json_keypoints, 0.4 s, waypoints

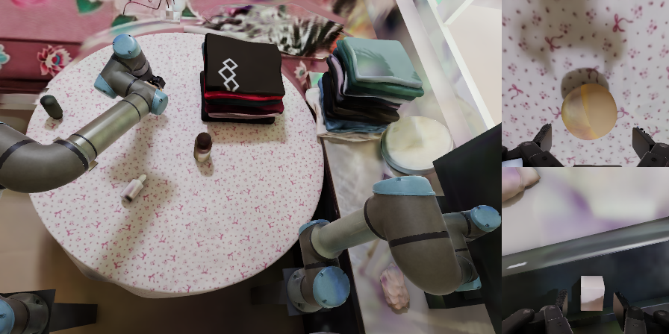R 111 -981 130, -9 -33 -94, 96 -26 0, 53. L 832 112 78, 31 -13 -94, 39 92 0, 87. Camera -8 2 1128, 39 -24 -89, -10 -97 21
{"right": {"points": [121.6, -941.6, 242.6, 75.5, -971.9, 129.9, 146.1, -991.1, 130.0]}, "left": {"points": [794.6, 127.6, 190.9, 852.7, 160.9, 77.9, 811.4, 62.5, 78.2]}}

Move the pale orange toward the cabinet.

{"right": {"points": [122.1, -924.4, 279.9, 59.6, -950.0, 167.1, 163.1, -978.2, 167.2]}, "left": {"points": [794.6, 127.5, 190.8, 852.8, 161.2, 77.8, 811.3, 62.0, 78.1]}}
